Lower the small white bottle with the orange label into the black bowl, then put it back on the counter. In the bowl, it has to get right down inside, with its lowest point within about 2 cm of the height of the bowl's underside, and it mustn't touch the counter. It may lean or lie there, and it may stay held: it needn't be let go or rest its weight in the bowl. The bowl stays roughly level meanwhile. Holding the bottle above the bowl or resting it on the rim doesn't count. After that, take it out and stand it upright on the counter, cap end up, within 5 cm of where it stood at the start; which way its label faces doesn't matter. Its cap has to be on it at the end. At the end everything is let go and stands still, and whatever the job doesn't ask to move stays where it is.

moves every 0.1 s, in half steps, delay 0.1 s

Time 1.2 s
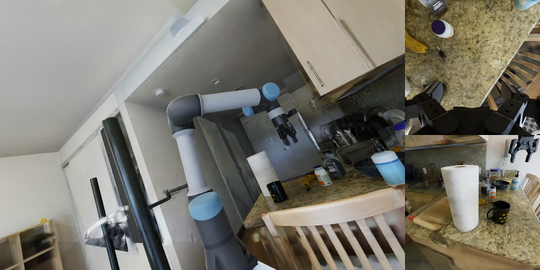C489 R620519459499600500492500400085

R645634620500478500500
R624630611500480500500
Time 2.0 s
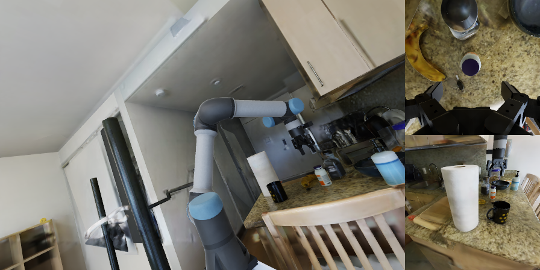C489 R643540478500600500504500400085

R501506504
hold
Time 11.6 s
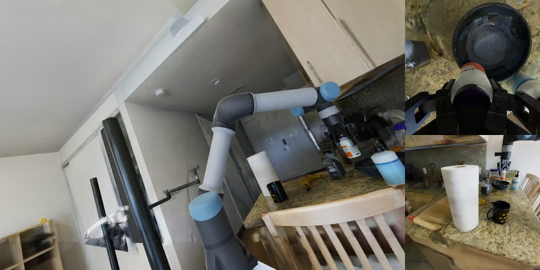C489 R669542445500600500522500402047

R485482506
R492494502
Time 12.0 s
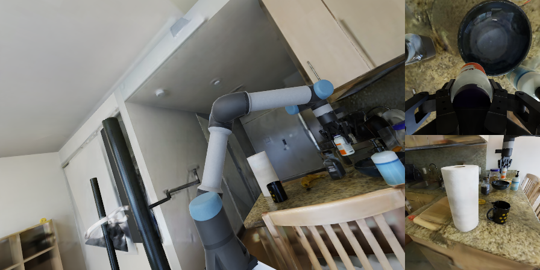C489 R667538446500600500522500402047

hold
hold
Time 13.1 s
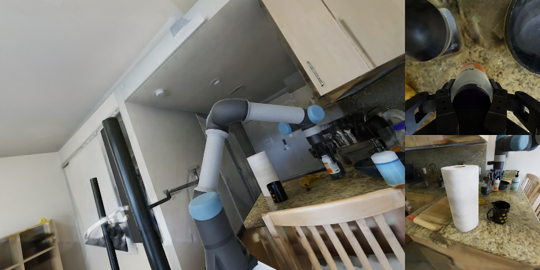C489 R654559470500600500522500402047

R448568560
R469542531
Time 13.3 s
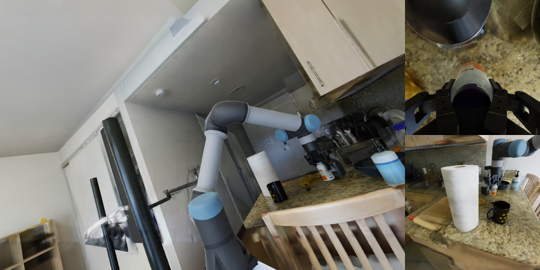C489 R648566476500600500522500402047

R485524514
R493514506
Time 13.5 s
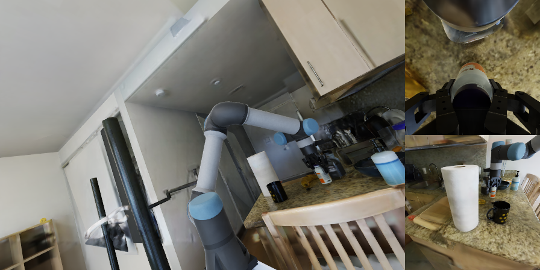C489 R646569479500600500522500402047

R500506500
R505500495
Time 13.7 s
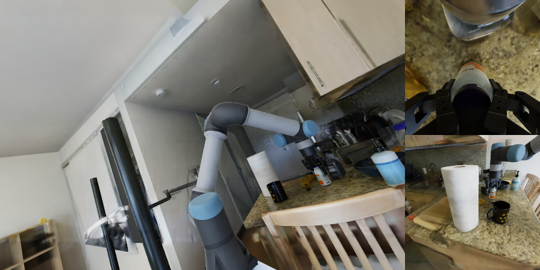C489 R645570480500600500522500402047

R507496494
R507494494
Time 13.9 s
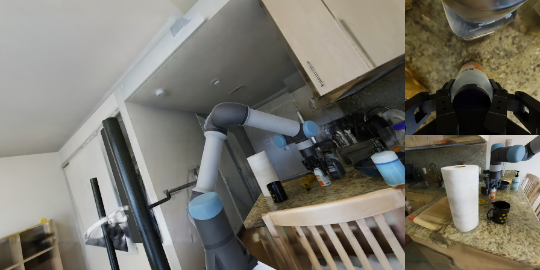C489 R645571480500600500522500402047

R507492494
R505492495
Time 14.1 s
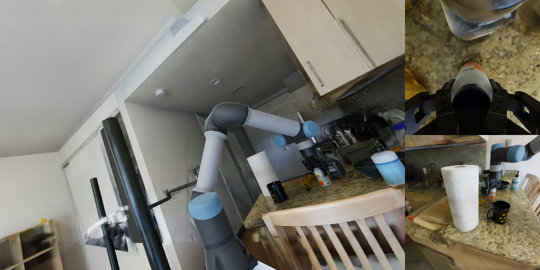C489 R645571480499600500522500402047

R503494497
R502496499
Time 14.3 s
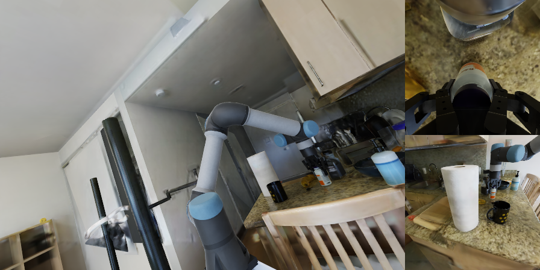C489 R645571479499600500522500402047

R502496499
hold
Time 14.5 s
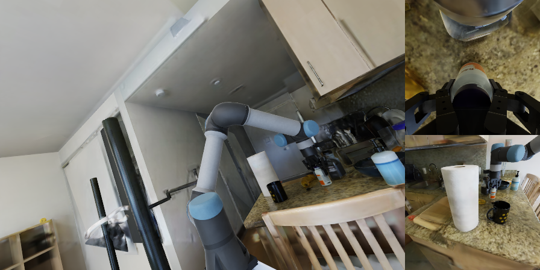C489 R646570479500600500522500402047

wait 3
R501500502
R501502502
R499504502
R498506501
R498506501500500500538
R498508501500500500538
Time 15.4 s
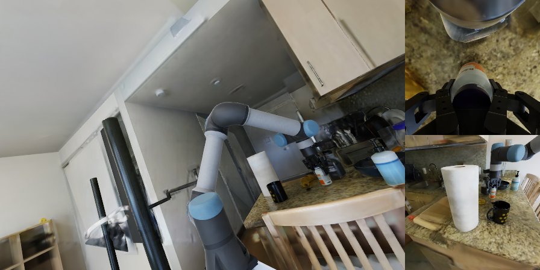C489 R646570479500600500522500402047

R496506501500500500538
R496506501498500501538
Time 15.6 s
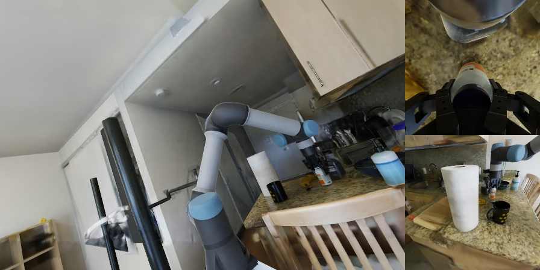C489 R646570479500600500522500402047

R496506501498500501538
R496506501499500502524
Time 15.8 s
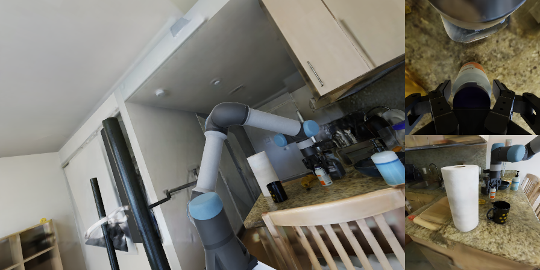C489 R646570479500600500522500402069

R496506501499500502509
R496506501
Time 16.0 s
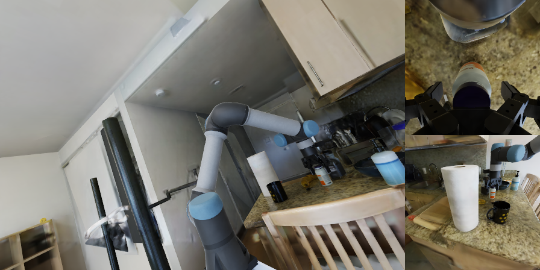C489 R646570479500600500522500402085

R498506501
R498504501
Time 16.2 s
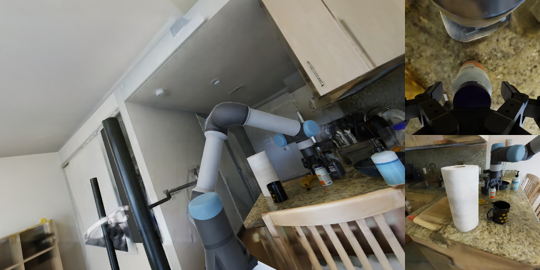C489 R646570479500600500522500402085

hold
hold
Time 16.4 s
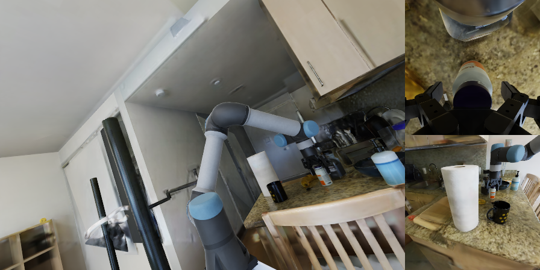C489 R645571479499600500522500402085

hold
R504456501
R504374501
R502332499
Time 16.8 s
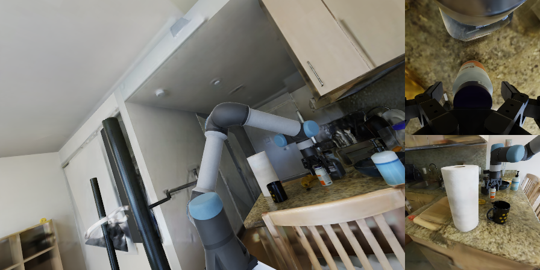C489 R645570479499600500522500402085

R500346500
R498386499
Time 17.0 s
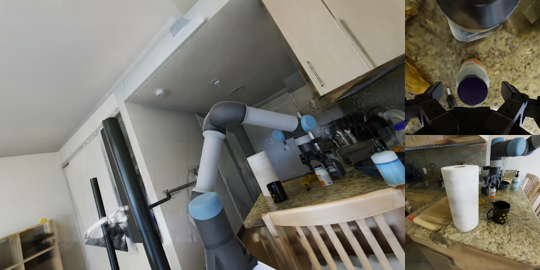C489 R646561479499600499522500402085

R498430499
R499460498
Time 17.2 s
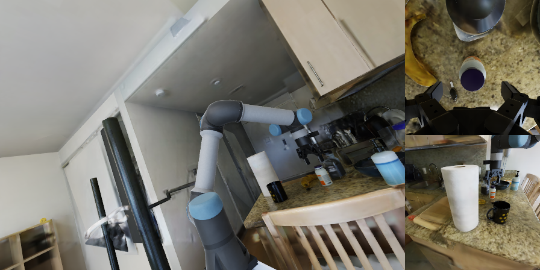C489 R646554479499600499522500402085

R500476500
R500484500
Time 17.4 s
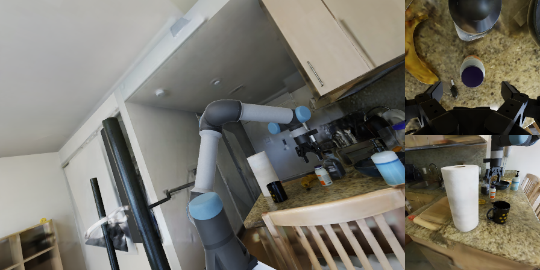C489 R645552479499600499522500402085

R502488499
R502492499
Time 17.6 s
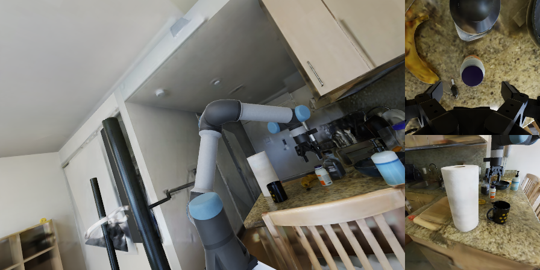C489 R645551479499600499522500402085

R502496499
hold
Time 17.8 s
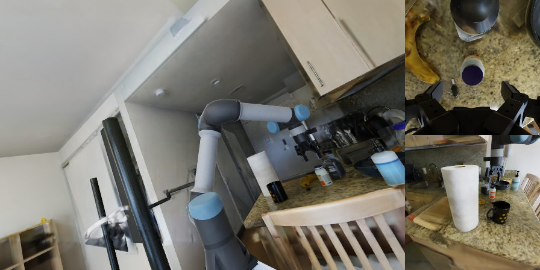C489 R646550479499600500522500402085

hold
hold
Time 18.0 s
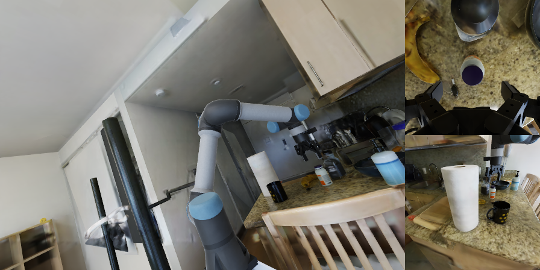C489 R646549479500600500522500402085

hold
hold
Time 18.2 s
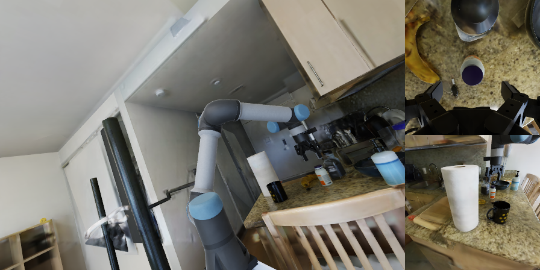C489 R646549479500600500522500402085

hold
hold
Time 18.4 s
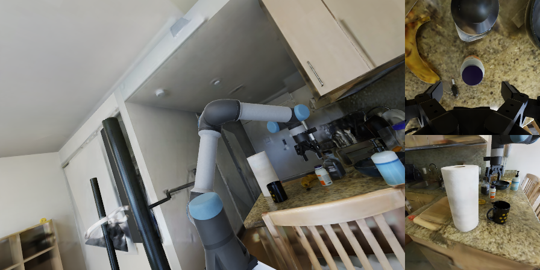C489 R646549479500600500522500402085

hold
hold
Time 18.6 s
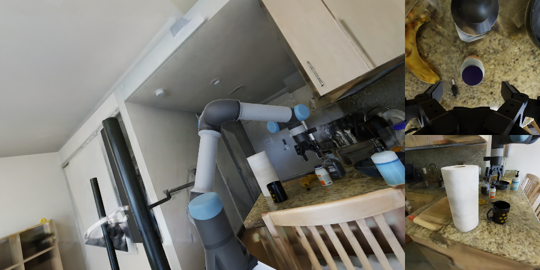C489 R646549479500600500522500402085

hold
hold
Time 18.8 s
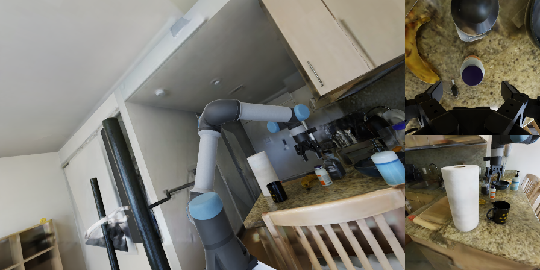C489 R646549479500600500522500402085

hold
hold
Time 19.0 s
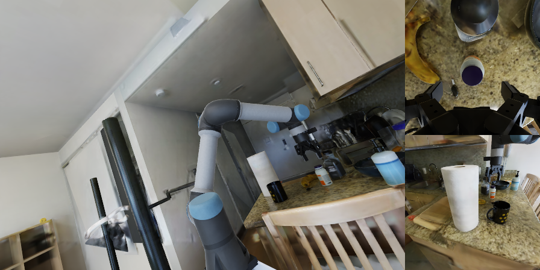C489 R646549479500600500522500402085

done
